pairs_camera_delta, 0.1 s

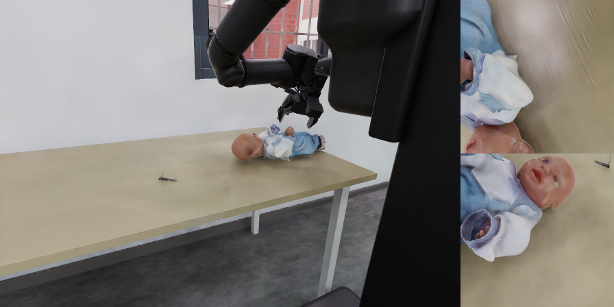R 236 -159 1178, -49 86 -11, -6 9 99, 107. L 241 -104 975, -21 72 66, -98 -18 -11, 107. Camera 388, 1 -94 -34

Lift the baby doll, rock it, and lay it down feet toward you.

R: position x=-1 y=+0 z=+5 rotation rx=-0.5 ry=-1.3 rz=+2.2 | L: position x=+6 y=-4 z=+6 rotation rx=+0.0 ry=+3.0 rz=+5.5
